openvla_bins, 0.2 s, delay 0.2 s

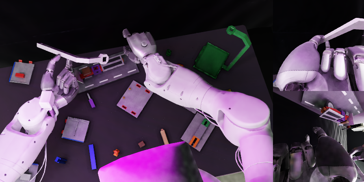R -42 -188 1043, -40 -25 88, -6 97 25, 31, tips -50 -74 200, -48 -114 200, -28 -77 98, -6 -78 91, 12 -85 82. L -238 -113 863, 15 -95 -29, 73 -9 67, 14, tips -43 86 193, -44 108 193, -26 79 99, -6 81 93, 13 87 83. Camera 1059, 0 -30 -96

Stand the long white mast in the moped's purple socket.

120 128 132 128 126 129 84 128 128 128 128 128 128 128 128 128 128 128 128 128 128 128 145 121 134 101 176 101 0 128 128 128 128 128 128 128 128 128 128 128 128 128 128 128
